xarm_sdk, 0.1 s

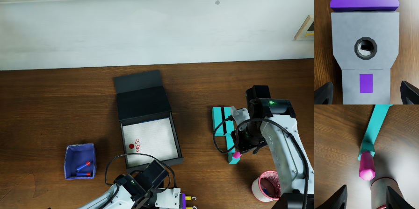R 320 -277 154, -1 -1 -100, 29 -96 1, 40. L 180 -4 40, -4 -33 -94, -100 7 2, 67. Camera 60 -7 941, 47 0 -88, -3 -100 -1
right.set_servo_cartesian([319.7, -277.2, 154.4, 179.3, 0.7, 16.6])
right.set_gripper_position(329)
left.set_servo_cartesian([179.6, -4.0, 40.4, 178.9, -19.1, -93.7])
left.set_gripper_position(552)

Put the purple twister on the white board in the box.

right.set_servo_cartesian([319.5, -277.3, 154.3, 179.4, 0.6, 16.6])
right.set_gripper_position(328)
left.set_servo_cartesian([179.4, -4.6, 38.4, 179.1, -19.3, -93.8])
left.set_gripper_position(545)
